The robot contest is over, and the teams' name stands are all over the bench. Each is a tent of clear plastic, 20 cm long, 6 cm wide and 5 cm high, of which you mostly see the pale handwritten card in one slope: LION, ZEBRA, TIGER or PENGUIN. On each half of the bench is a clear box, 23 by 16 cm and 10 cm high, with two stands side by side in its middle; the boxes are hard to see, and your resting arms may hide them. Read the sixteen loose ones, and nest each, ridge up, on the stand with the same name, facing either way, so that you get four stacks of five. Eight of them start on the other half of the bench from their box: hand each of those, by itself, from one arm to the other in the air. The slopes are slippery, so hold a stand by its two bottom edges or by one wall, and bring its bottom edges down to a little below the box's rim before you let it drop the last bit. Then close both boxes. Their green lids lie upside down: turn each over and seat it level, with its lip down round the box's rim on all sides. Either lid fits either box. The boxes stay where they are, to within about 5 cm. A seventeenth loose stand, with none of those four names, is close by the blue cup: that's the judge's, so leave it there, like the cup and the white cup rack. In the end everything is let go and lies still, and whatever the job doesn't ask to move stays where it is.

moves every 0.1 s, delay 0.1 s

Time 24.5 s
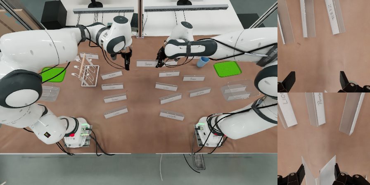C569 R534688383470595499499499400061e617573296 L475678370499600498496502600089e396574288

R554497494501496500490 L478519472502492499500
R554497494501496500490 L479518471502492499500
R553496494501496500490 L480517472502492499500
R553496493500496500490 L481517471502493499500
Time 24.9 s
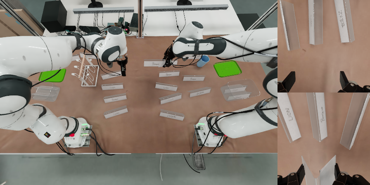C569 R548688384470595500501500400061e621571292 L468685361499600498491502600089e392570283

R553495493500496500490 L482517471502493499500
R551495493500496500490 L483516471502493498500
R551495492500496500490 L484516470502494498500
R551495491500496500490 L484515469502494499500
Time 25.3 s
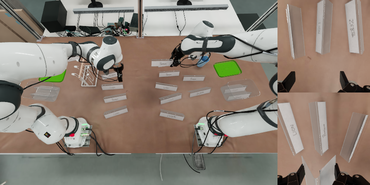C569 R563689385471596499502500400061e625569290 L460691353499600498486502599089e388568278

R550495491500496500490 L485515470502495499500
R550495490501496500490 L485514470502496499500
R550495490501496500490 L485515470502497498500
R548495489500496501490 L486514471502497498500
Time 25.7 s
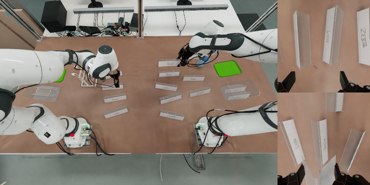C569 R578689386471596499504500400061e628568287 L454698344499600498482502598089e384567273

R549495488500496501490 L486514471503498498500
R549495488500496501490 L486514470503498499500
R548495488500496501490 L487513471503499499500
R548495486500496501490 L489511473502499498500
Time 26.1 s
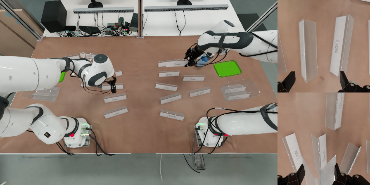C569 R593690386471596498506500400061e631567285 L447704335499600498481502598089e381566269

R548495486501496500490 L491509476502499498500
R547496485501496500490 L493507479503499498500
R547496484501496500490 L496505483503499498500
R548496483500496500490 L499503486503499498500
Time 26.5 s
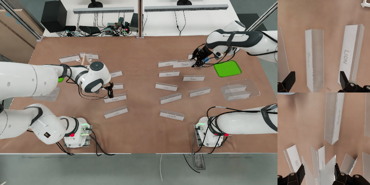C569 R607690385471596498507500400061e634567283 L441710328499600498481502598089e379565266

R548496482500496499490 L501501488502499498500
R549496482500495499490 L505498493
R550496481500495498490 L508495496
R550496480500495498490 L510494499
